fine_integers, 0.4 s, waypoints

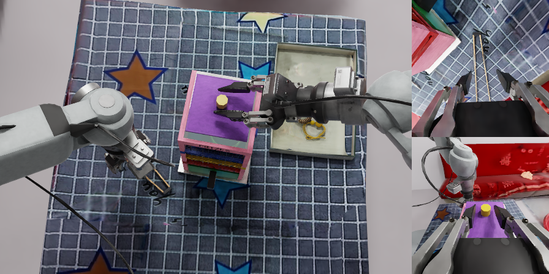R 431 -13 342, 13 90 -42, 99 -14 0, 44. L 372 179 91, 0 0 -100, -72 70 0, 55. Camera 137 3 1155, 27 1 -96, 4 -100 0
43086,-1287,34216,-16398,-14302,-10544,4374,37204,17920,9074,-12185,28937,44,5506

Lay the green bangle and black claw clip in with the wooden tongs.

43081,-1296,34238,-16386,-14315,-10550,4460,37118,18573,10232,-12167,28957,26,5640
